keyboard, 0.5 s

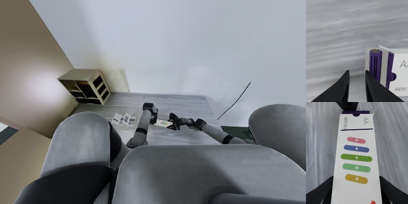R 124 656 371, -77 62 17, 21 -1 98, 54. L -21 660 390, 4 99 13, 98 -1 -21, 20. Base. Camera 675, -1 72 70, 100 1 0

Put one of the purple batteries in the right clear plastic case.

R> d2 f3 s1 x4 L> d2 r8
